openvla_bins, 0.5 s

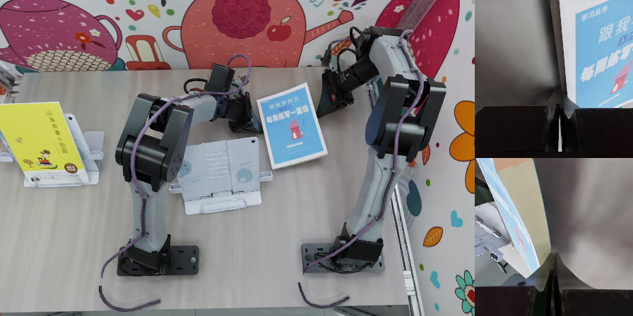R 231 -129 849, -59 37 72, 80 10 60, 0. L 66 -86 882, 72 10 68, 68 -26 -68, 0. Camera 810, -1 -35 -94

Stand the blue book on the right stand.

129 125 120 129 132 127 70 127 128 128 128 128 128 0
